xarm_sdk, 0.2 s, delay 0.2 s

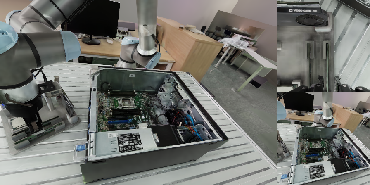R 476 -388 54, -1 0 -100, 88 47 -1, 20. Camera 762 -210 483, -70 33 -63, 24 94 23
arm.set_servo_cartesian([476.4, -388.3, 54.2, -179.6, 0.0, 118.4])
arm.set_gripper_position(198)

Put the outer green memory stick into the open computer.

arm.set_servo_cartesian([475.6, -387.3, 48.9, -179.6, -0.2, 118.4])
arm.set_gripper_position(194)
